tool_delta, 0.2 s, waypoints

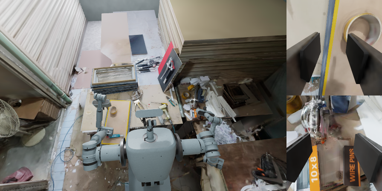R 624 1290 564, 17 76 63, 96 2 -27, 61. L -403 1227 553, -1 100 9, 100 0 8, 36. Camera 1375, -1 87 50, 100 1 0

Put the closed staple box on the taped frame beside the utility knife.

R478542501496499504499 L500500501500500500499
